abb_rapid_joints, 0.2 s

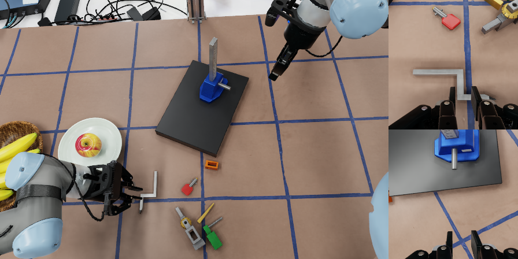R joints 86 -67 82 -96 -75 -65, 616 -216 182, -14 28 -95, 84 -47 -26, 26. L joints -75 -85 -148 -47 59 107, 324 178 48, 0 -54 -84, -100 0 0, 22. Camera 171 -20 808, 41 4 -91, -2 -100 -5
T_ROB_R: MoveAbsJ [85.5,-66.8,82.5,-96.2,-75.2,-64.8], vmax, fine, tool0;
T_ROB_R: g_MoveTo 25.6;
T_ROB_L: MoveAbsJ [-74.8,-85.1,-147.6,-46.8,59.3,107.1], vmax, fine, tool0;
T_ROB_L: g_MoveTo 22.3;

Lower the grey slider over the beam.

T_ROB_R: g_MoveTo 25.4;
T_ROB_L: MoveAbsJ [-74.2,-83.6,-147.1,-49.0,59.5,107.9], vmax, fine, tool0;
T_ROB_L: g_MoveTo 22.0;
